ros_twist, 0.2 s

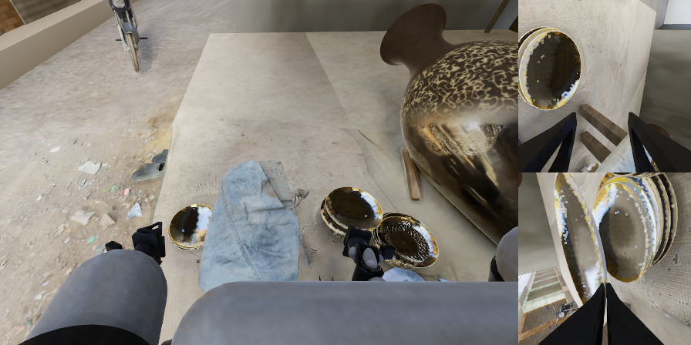R 480 -266 169, 83 -23 -51, -48 15 -86, 2. L 427 371 254, 90 0 -44, 44 0 90, 49. Base. Camera 62 61 901, 69 0 -72, 0 -100 0

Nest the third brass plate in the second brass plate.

right_twist: {linear: {x: 0.000, y: 0.000, z: 0.000}, angular: {x: 0.00, y: 0.00, z: 0.00}}
right_gripper: {position: 0.000}
left_twist: {linear: {x: 0.000, y: 0.000, z: 0.000}, angular: {x: 0.00, y: 0.00, z: 0.00}}
left_gripper: {position: 0.050}
cmd_vel: {linear: {x: -0.006, y: -0.049}, angular: {z: 0.09}}
